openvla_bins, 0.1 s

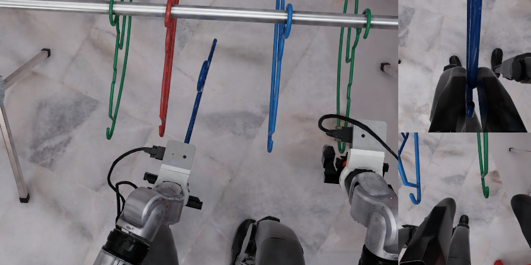R 243 32 940, 5 -41 91, 100 9 -1, 50. L -43 90 1064, 6 -15 99, 97 24 -3, 7. Camera 1706, 0 -20 -98

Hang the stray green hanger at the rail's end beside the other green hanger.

128 128 128 128 128 128 178 129 126 124 130 129 129 0
